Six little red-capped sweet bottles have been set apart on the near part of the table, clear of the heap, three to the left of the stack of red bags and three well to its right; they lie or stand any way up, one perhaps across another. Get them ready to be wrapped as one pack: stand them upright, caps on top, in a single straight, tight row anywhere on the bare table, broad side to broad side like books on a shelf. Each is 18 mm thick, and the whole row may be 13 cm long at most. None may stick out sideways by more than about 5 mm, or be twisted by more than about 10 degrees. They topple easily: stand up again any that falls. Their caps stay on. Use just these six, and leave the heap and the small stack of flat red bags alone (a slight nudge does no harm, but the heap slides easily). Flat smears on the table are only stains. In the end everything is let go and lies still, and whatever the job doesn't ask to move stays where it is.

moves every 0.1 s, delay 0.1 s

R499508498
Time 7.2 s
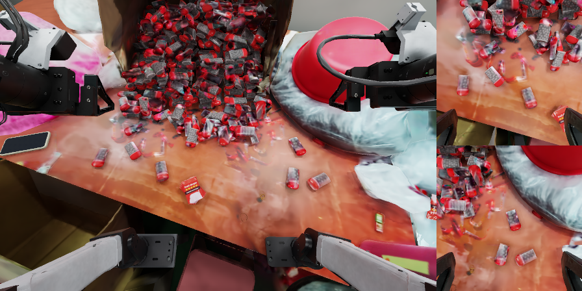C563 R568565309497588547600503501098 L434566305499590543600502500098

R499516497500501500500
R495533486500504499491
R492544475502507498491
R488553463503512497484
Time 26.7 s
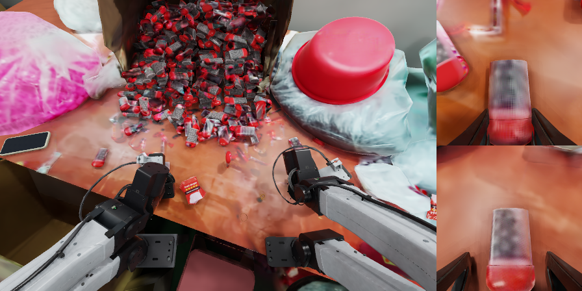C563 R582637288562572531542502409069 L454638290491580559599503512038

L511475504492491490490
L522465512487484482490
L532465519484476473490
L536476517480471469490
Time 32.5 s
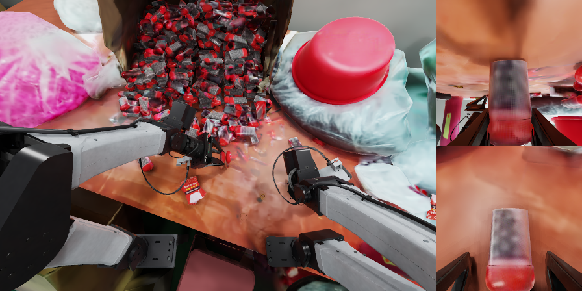C563 R582637288562572530542502409069 L504627302575566495504503600038

L500499505502501503490
L501499503
L501499502
L501499502
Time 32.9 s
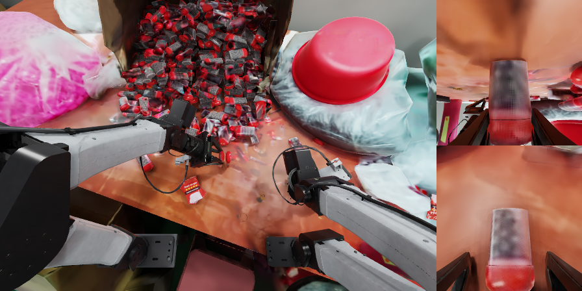C563 R582637288562572530542502409069 L504627302573568496503503600038

L501499502
L501499502
hold
hold
L502500499
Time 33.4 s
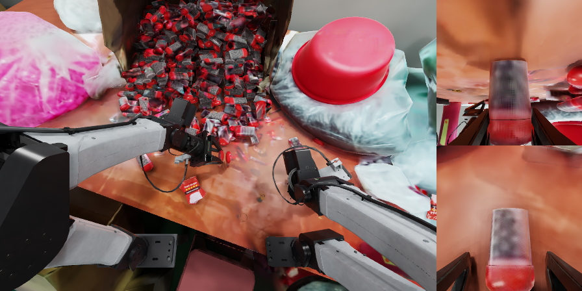C563 R582637288562572530542502409069 L503627303572569496504502600038

L502500499
L502500499
L502500499
L501500498
L501500498
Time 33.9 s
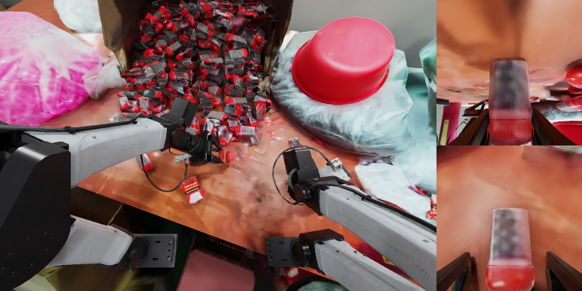C563 R582637288562572530542502409069 L503627303572569496504501600038

L501500498
L503498496499500495490
L504497494499500492490
L504499492498500492490
L501502490496499495490
L500501493497499496490
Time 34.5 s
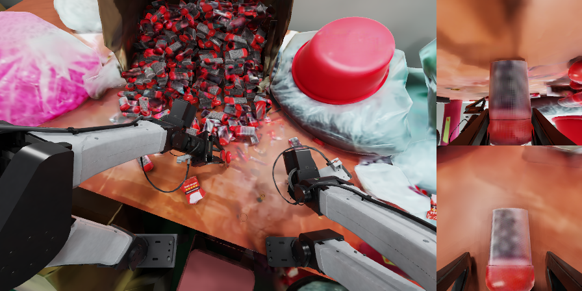C563 R582637288562572530542502409069 L505627303575566497505499600038

L499500495497499497490
L499500495497499498490
L499500495497498498490
L499500495497498498490
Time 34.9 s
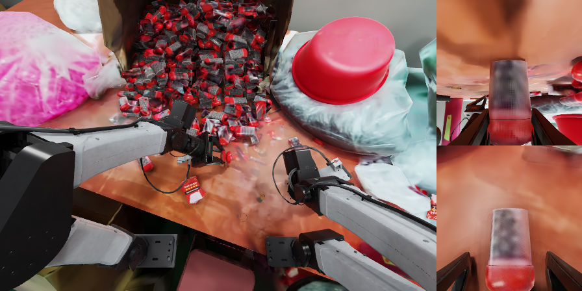C563 R582637288562572530542502409069 L505627303576565496506499600038

L498500496497498499490
L498500498
L498500499
hold
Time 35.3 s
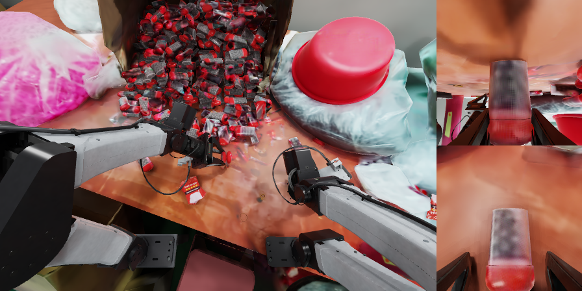C563 R582637288562572530542502409069 L505627302577564495505501600038

hold
hold
hold
hold
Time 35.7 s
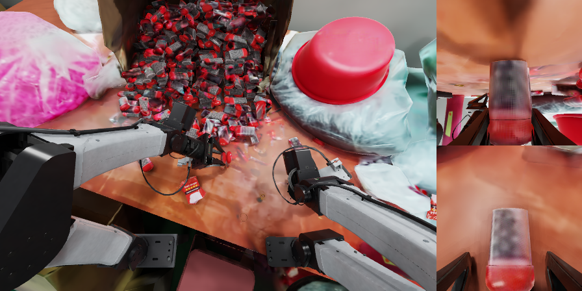C563 R582637288562572530542502409069 L505627301577563495505502600038

hold
R500500500500500500460 L499500501500499501538
R500500500500500500460 L499500501500499501538
R500500500500500500479 L500499502500499500521
R500500500500500500489 L501497502
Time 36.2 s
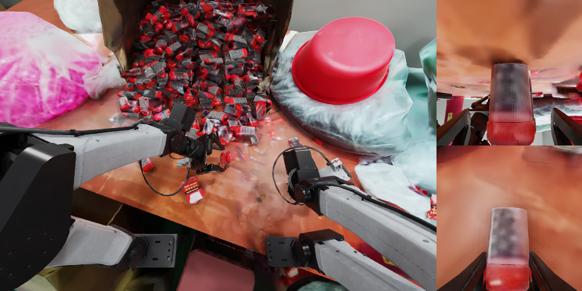C563 R582637288562572530542502409039 L505628301576564495505502600074

R500500500500500500489 L501497501
R500500500500500500489 L502497501
R499494501 L496490501501500500500
R498488501499500501490 L490483501
R485477507499502511490 L472473502507505509500
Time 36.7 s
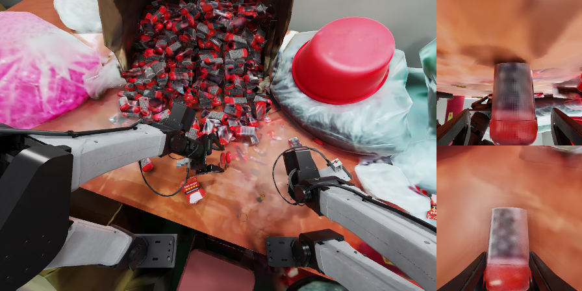C563 R583637286563573528542499409039 L504627300576565494504505600074

R472467516500505520490 L458466506515510516500
R454471524502509533490 L452472510527518525500
R443480526501511542490 L450484511534525532500
R435491523498512548490 L447498508533528540500
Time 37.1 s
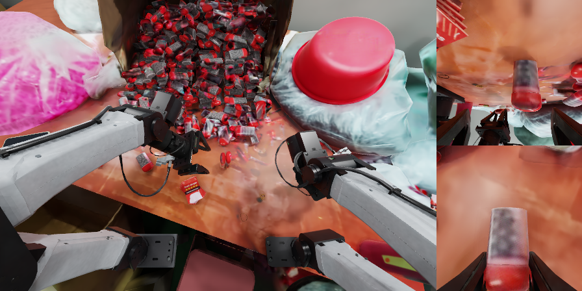C563 R576627288551584520537500407039 L491618296562578492507504600074

R431496520495512550490 L445503507532529544500
R430496518493513552490 L445504507531529546495
R429494517492513552490 L445503505529529548495
R427492517492513553490 L440507499525527550500
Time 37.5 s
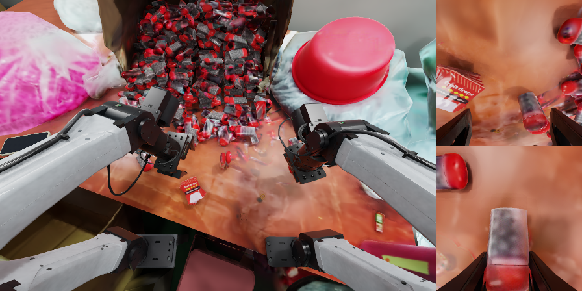C563 R559625294511599511524508403039 L477618296527596508531484594071

R425489517492512553490 L436508497523526552500
R422486517491512554490 L433506497522525553500
R420484518490512554490 L433503500523525553500
R422487518491511549490 L435507505520523549500
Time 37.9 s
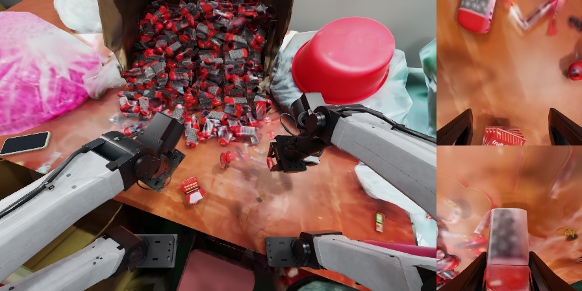C563 R539624299466594504508507401038 L460621291487595529557484581070

R426490514491509543490 L438511507516520546500
R442495504490506531490 L453511507508515536500
R457503491488503521490 L466510504501511528500
R474505487489502513490 L480503504498508519500
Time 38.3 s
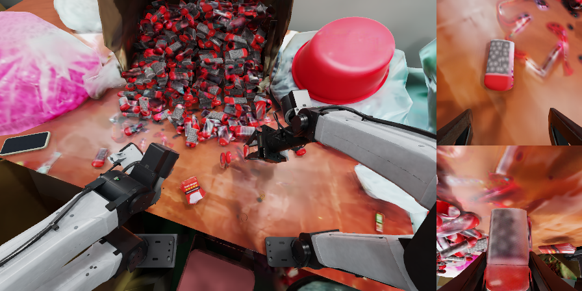C563 R521623307436576508496508400038 L445626293463579550572489569070

R483504488491501509490 L487501501497507514500
R488503490493500507490 L491500501497506511500
R490503491494499506490 L492500501497505510500
R490503490494498506490 L493499502497504509500
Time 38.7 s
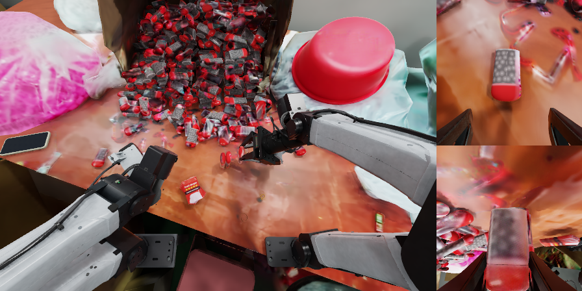C563 R518623306432573507493504400038 L443627293460576551574495567070

R491503490495498505490 L493499502497504508500
R492502492496498504490 L495500501497503507500
R495501496498499503490 L497500500498503505500
R497500498 L499500500499502503500
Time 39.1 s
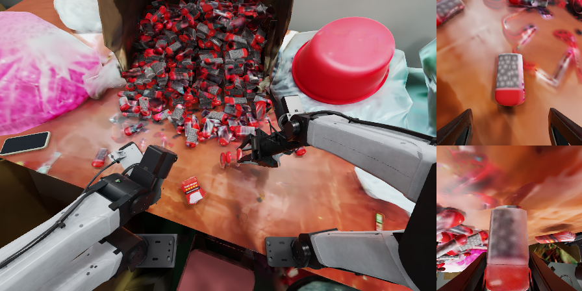C563 R516624304430571503495499400038 L441627293457574551576500565070

hold
hold
hold
hold
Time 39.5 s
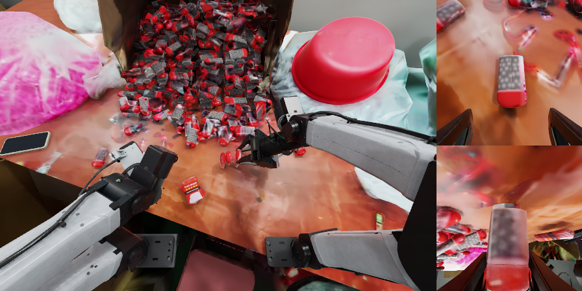C563 R516624303429570503495498400038 L441627294456574551577502564070

R499502501 L498505504
R498504500 L495509508
R496508500501500497490 L490518511498499500500
R495512499500500496490 L488525513496500500500
R496513499500501496490 L490527510495501500500
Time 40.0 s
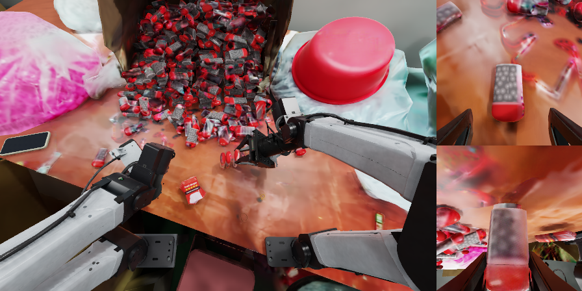C563 R514625304428570503496500400038 L439630298454572553575499566070

R499514499499501496490 L493526506494502500500
R501511500499502496490 L497520502495503499500
R502509501500501496490 L499515501496503499500
R503506501500501497490 L501509500497502498500
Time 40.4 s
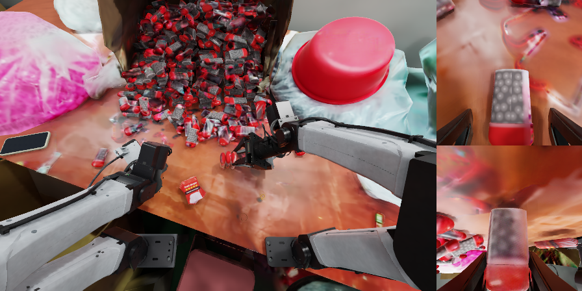C563 R512628303429571503496500400038 L436637301454573551575501567070

R503504501 L502505499498502498500
R503504501 L502503499
R503503502 L502502500
R503503501 L502501501
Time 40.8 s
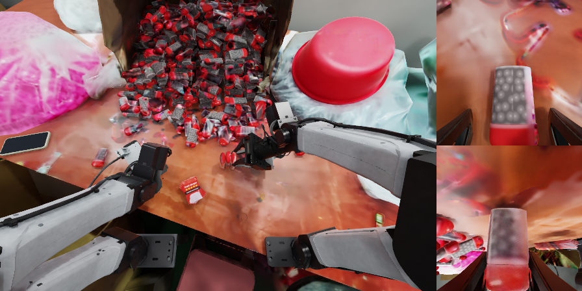C563 R512628303430571503496500400038 L436638300454573550576503565070

R503502501 L502501501
R502502501 L502500501
hold
hold
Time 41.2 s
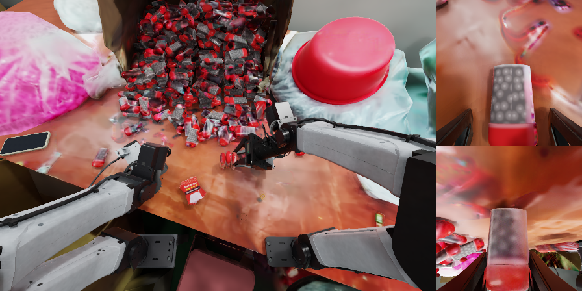C563 R513629303431572503496500400038 L436638300455574550576502565070

hold
hold
hold
hold
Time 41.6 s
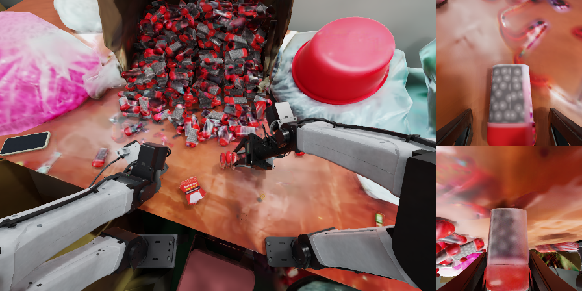C563 R513629303431572503496500400038 L436638300456575550576501565070

hold
hold
R501501501500501499536 L500500500500499500460
R501501500500500500537 L500500500500499500460
R500500500500500500522 L500500500500499500479
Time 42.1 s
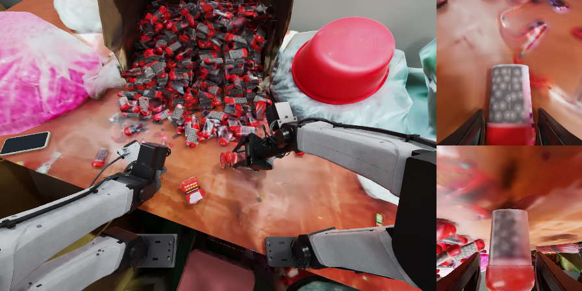C563 R513629303432573504495501400062 L436638301456575550576501565044

R499498499 L500500500500500501490
R499498499 L500500500500500501490
R499498500 L500500500500500501490
R499498500
R504490500 L500495500500499500490
R509483499501499500500 L500491500
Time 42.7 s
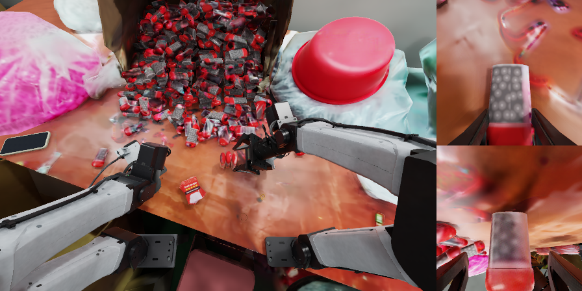C563 R513630303432573503495500400074 L436638300456575550576502565038

R524472502510491495500 L507482502498497495490
R537459511521483492500 L514473505498495490490
R544462520534474487500 L528469512498491479490
R546473521541466483500 L541470514497487471490
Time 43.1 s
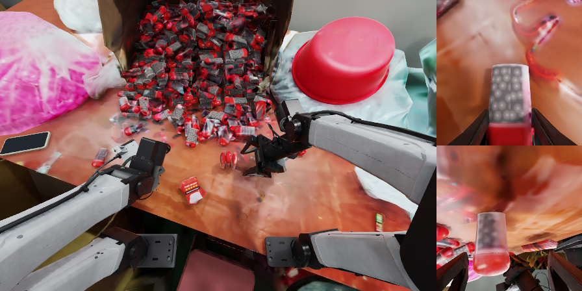C563 R522624299436577498502498400074 L436634297455580540573508568038

R546486516541463478500 L550479513494485465490
R546492515540461476500 L554487510492483462490
R545494514539461475500 L555493506489482461490
R545496511537461474500 L555494504487482460490
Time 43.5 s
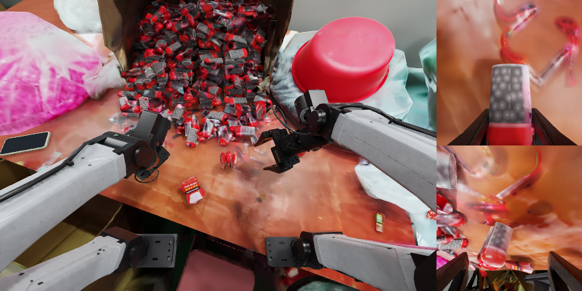C563 R534621303450586509535530411074 L447627300474593526563496578038

R545498507536462473495 L555493504487481460490
R545501504534462472495 L554492503486481459490
R545501503533462472500 L554490502484481460490
R544501503532462471500 L555489502483482459490
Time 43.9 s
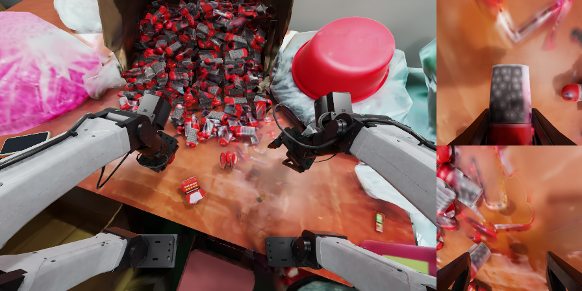C563 R547620306464589527569545443069 L462625301505599511545488589038

R544500503532462471500 L558487502483482459490
R544500503531461471500 L559485501483482459490
R543501503531461471500 L561485501482482460490
R539502504530460472500 L562485502482482460490
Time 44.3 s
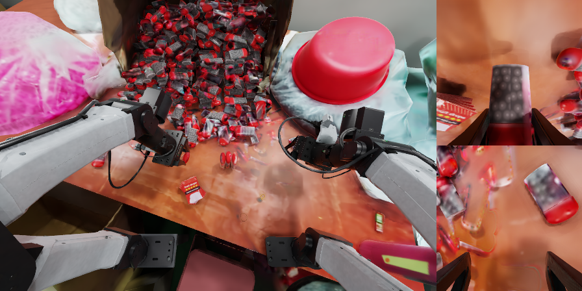C563 R562622307477585547592535483069 L476624301538592499524491597038

R531506506528461475500 L559489501483485465490
R524511509525463478500 L554496495483488471490
R510515508517471485500 L541503487484493480490
R499515507510480491500 L529506484486495487490
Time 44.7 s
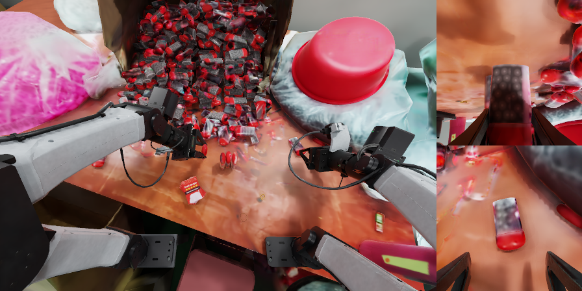C563 R575626310480575562598511519069 L491622306564577501507493600038

R494506505507487496500 L518503487489497491490
R495501502504492498500 L512502489492499493490
R496498501503495499500 L508501491493500495490
R498497501502497500500 L508501492495501495490
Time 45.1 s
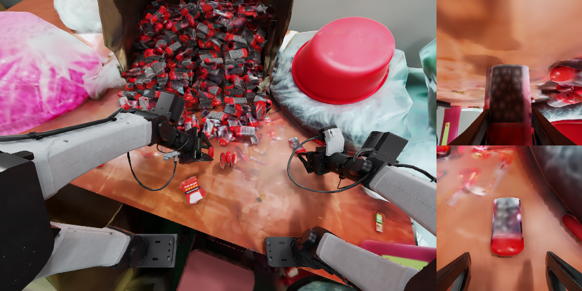C563 R575629311476573564595504531069 L495623304568573499502499600038

R498497501502497500500 L507500492495501496490
R498497501502497500500 L507500492496501496490
R499498501 L506500493497501496490
R500498501 L504501495498501497490
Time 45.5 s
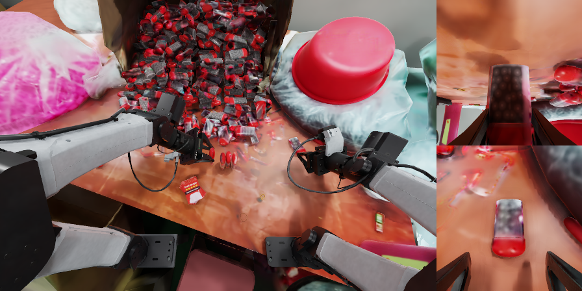C563 R574628311475572564594504533069 L496623303570571497502502600038

L502500498
hold
hold
hold
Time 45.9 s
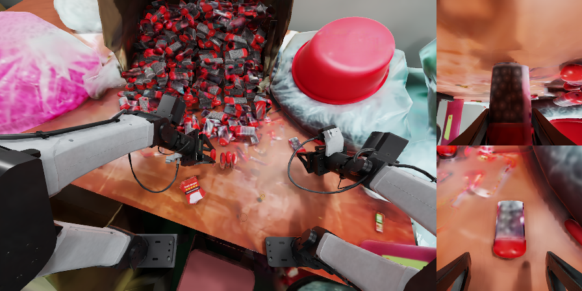C563 R574628311474572565594503534069 L497624302572570495503503600038

hold
R500503505 L501502500
R499506509500501500500 L503503500500500501490
R497512514501502500500 L505507499
R495517517500503500500 L506510499498499502490
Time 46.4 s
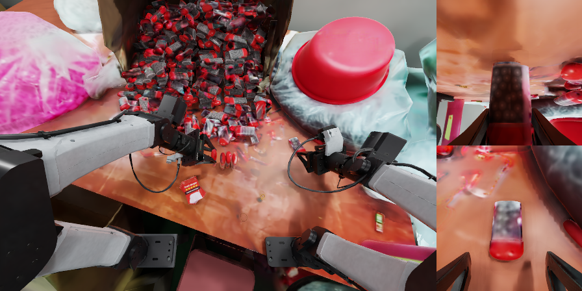C563 R575629313475571566594502534069 L498624302572569496504503600038

R492522512498503502500 L504511499497499503490
R491525505496503503500 L502511499498498503490
R493520501496503502500 L500508501499498503490
R494514500496503501500 L499507501499498503490
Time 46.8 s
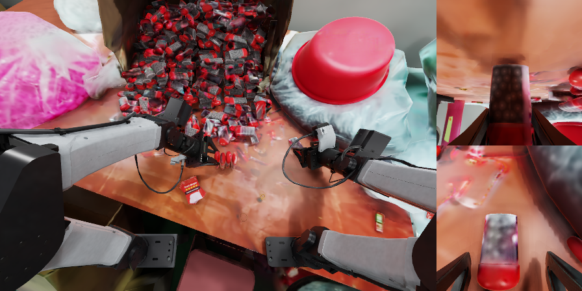C563 R574634318475570567594502533069 L501626302572569494504504600038

R495509498497502501500 L498505502
R497507498498502500500 L497504502
R497506497 L497503502
R497505497 L497503502
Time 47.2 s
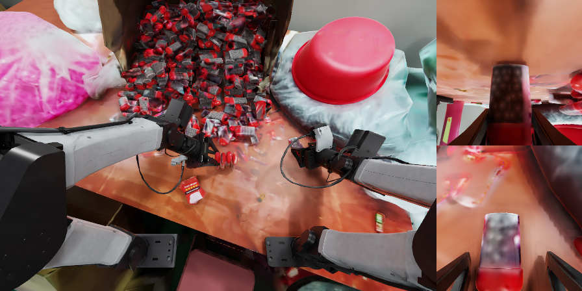C563 R573636318475570567595502533069 L501627301571570494504506600038

R496505497497502500500 L497502502
R497505497 L498502502
R497504498 L499501501
R499502499 L499501501
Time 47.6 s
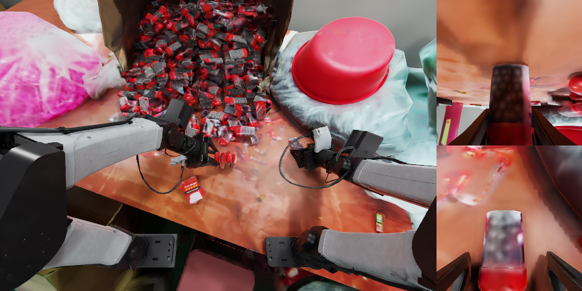C563 R573637318476571566595503532069 L500628302570571494503505600038

hold
hold
hold
hold
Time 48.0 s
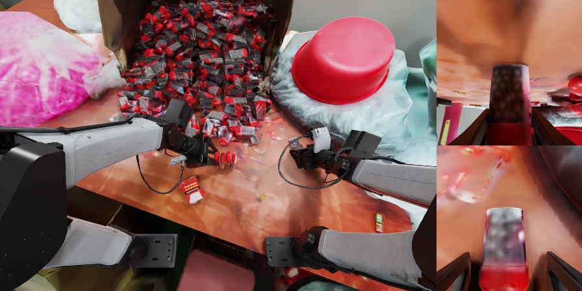C563 R573637318476572565595503531069 L500628302570571494503505600038

R500499500501499500460 L500500501501500500538
R500499500501499500460 L500500501501500500538
R499499500501499500478 L500500500500500500521
R500499500501499500489
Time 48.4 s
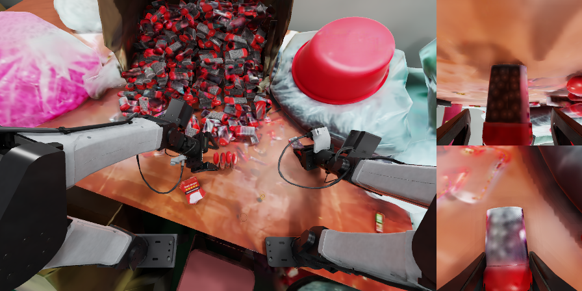C563 R573637318477572565595503531038 L500628302570571495502505600074

R500499500500499500490
R499499500500499500490
R498492500499501501490 L494492499500501500500
R497484499498502502490 L488485499501501500500
R489474498491510508490 L468474501509508505500
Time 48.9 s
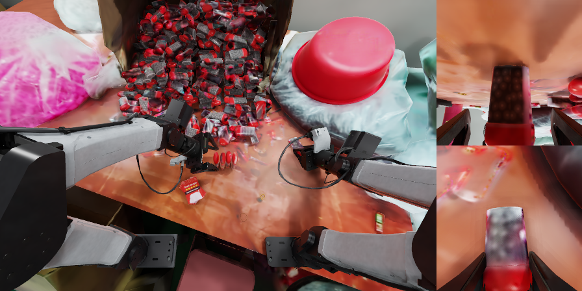C563 R572637316476573564595505531038 L499628300569572493502508600074

R484465502486518512490 L450461508519514508500
R482463506482527514490 L434462514531523512500
R482468508479533515490 L427472515539530517500
R482477505476537517490 L422486509541536522500
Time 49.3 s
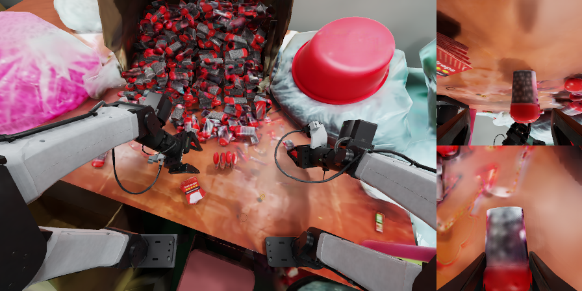C563 R562631312471582550596524516038 L483621298561579490511503599074

R482481503474539518490 L420493506541539526500
R481483504474540519490 L419497503540540529500
R479486504473540519490 L419502497537541531500
R476487503472539519490 L420503493534540532495
